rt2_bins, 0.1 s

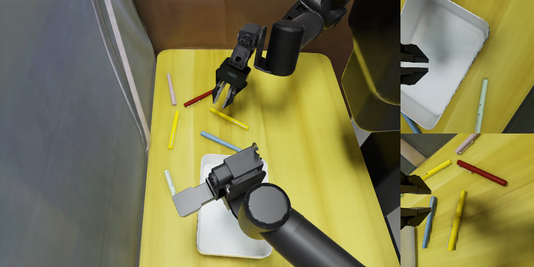R 309 -132 100, 33 26 -91, -87 45 -19, 22. L 311 168 98, -1 -15 -99, 42 -90 13, 8. Camera 384 476 854, -1 -55 -84, -100 3 0

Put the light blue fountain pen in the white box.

0 132 112 128 136 132 107 160 128 111 128 135 118 108 185
